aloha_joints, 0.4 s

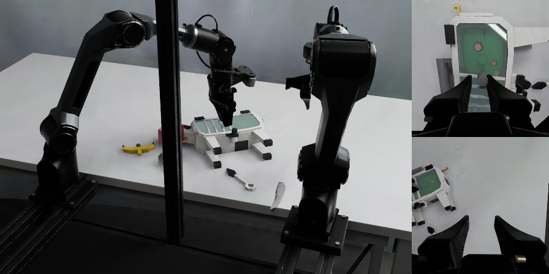R joints 15 62 -41 0 46 0, 247 -263 183, 47 6 -88, 13 -99 0, 44. L joints -42 120 -93 5 60 6, 321 -18 73, 10 -14 -98, -84 -54 0, 25. Camera -943 -322 740, 84 24 -49, 27 -96 0
[-0.733, 2.098, -1.630, 0.095, 1.042, 0.110, 0.25, 0.256, 1.079, -0.711, -0.004, 0.804, -0.002, 0.44]

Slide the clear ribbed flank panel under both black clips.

[-0.730, 2.091, -1.626, 0.089, 1.029, 0.117, 0.25, 0.256, 1.079, -0.711, -0.004, 0.804, -0.002, 0.43]
